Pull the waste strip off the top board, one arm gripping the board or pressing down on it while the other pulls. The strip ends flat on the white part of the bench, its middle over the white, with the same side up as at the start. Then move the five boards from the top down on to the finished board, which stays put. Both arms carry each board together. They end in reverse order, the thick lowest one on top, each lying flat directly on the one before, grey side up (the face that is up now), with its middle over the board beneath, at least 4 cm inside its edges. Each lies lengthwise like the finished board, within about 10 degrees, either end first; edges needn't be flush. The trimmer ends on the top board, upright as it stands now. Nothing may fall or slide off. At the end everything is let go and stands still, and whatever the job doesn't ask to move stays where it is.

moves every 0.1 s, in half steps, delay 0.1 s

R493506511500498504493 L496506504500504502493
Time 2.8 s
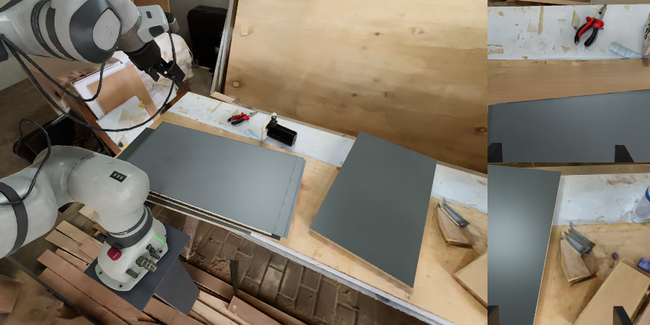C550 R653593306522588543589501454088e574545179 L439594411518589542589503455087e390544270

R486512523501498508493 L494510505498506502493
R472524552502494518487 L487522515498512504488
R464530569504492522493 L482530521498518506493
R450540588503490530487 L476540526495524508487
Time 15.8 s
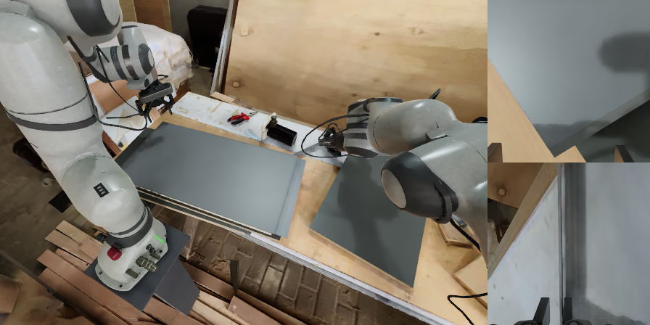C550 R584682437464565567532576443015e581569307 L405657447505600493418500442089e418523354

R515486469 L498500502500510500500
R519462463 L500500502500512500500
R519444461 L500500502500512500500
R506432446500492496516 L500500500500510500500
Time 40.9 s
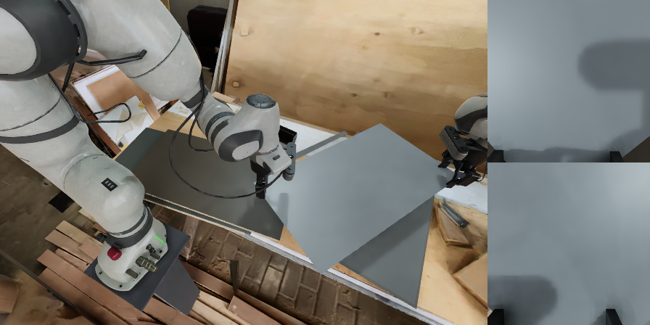C550 R673663373493600501516500599075e617540287 L515666358509600499485500401076e431520330

R491500565497472514490 L624478430501474486490
R487502561497472514490 L624480432501474486490
R483504555495474512490 L624482438501476488490
R481504555495474512490 L625484442501476488490
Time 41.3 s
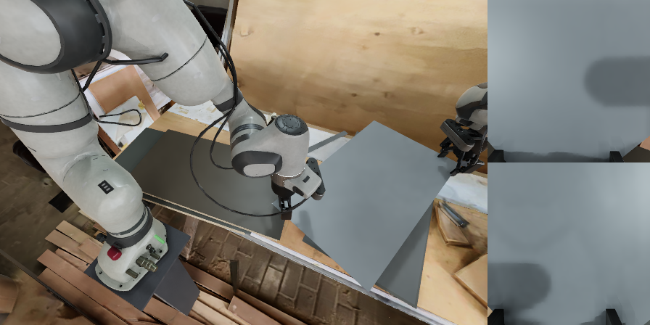C550 R682665388492600499494500600075e624553296 L532668338509600500507500400076e441524336

R478504550495476512490 L622484456503478490490
R474506542495478514490 L615484463503480490490
R469504530495482512490 L600482476503484490490
R468500521493486511490 L587482487503486490490
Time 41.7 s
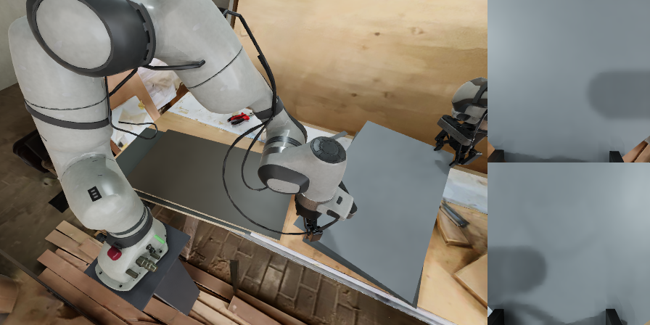C550 R686667397492600498479500598075e629563301 L546670326508600501521500402075e451529340

R465496511495492510490 L568482502503492490490
R466496503495494510490 L555480509505494490490
R462496495495496510490 L545478518505498490490
R460494493493498509490 L540476521503500490490
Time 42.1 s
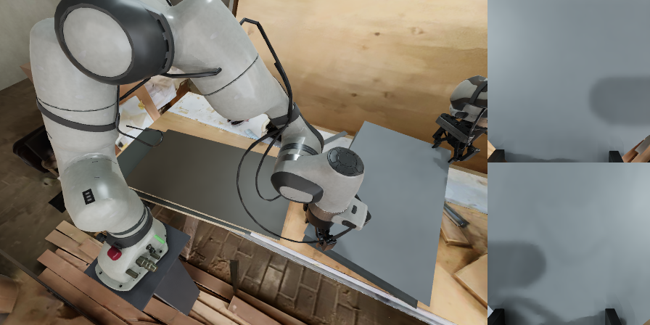C550 R687668400492600498476500597074e630567303 L549671323509600502525500403075e454531340

R463496489493498509490 L538476525503500492490
R463494489493498509490 L538476525503500492490
R461494489493498509490 L538476523503500492490
R461496489493498509490 L536476523503500490490
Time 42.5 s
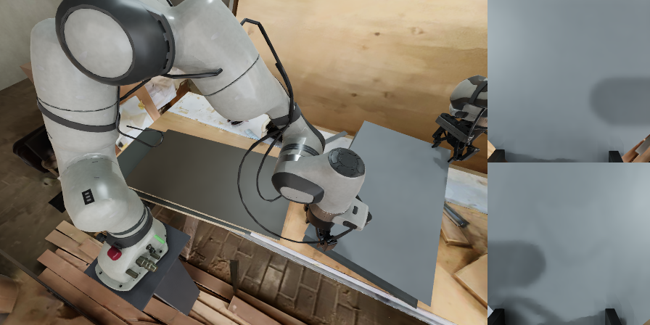C550 R687668400492600498476500597074e631568303 L549671324508600502525500403075e455531340

R461496489493498509490 L536476523503500490490
R461496487493498509490 L536476523503500490490
R463494489493498509490 L538476523503500490490
R463494489493498509490 L538476523503500490490
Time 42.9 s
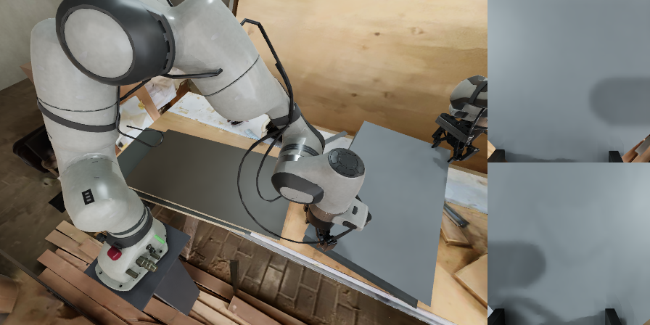C550 R687668400492600498476500597074e631568303 L549671324509600502525500403075e455531340

R461506489493498509490 L538486523503500490490
R461516489493498509490 L538496525503500490490
R461524489493498509490 L540504525503500490490
R461522489495498510490 L540502525503500490490
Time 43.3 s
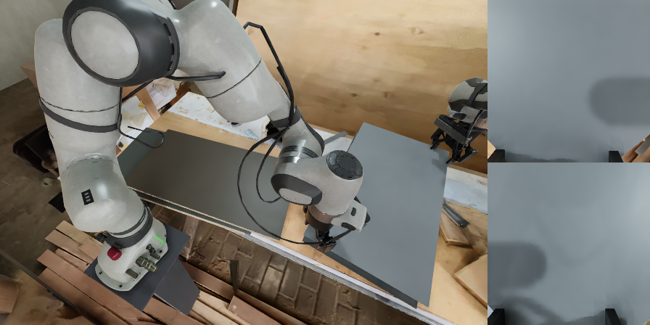C550 R687671400491600497476500597074e631569304 L549674324509600502525500403075e456532341

R461516489495498510490 L540496523505500490490
R461512489495498510490 L542494524503500490490
R463510491495498508490 L542492524503500492490
R465506491495498508490 L540488523503500492490
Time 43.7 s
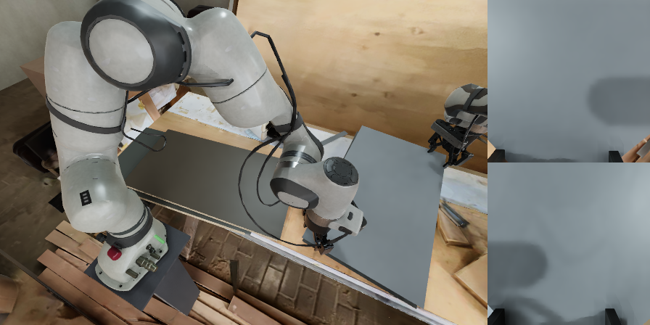C550 R687675400492600498477500597074e632571304 L549678324508600502524500403075e459534341

R486500499498498504514 L517490511502500494514
R508496505500498500500 L496494500502500498500
R533496517501500490514 L484492497499500508514
R556494529506500480509 L471496492496500522507
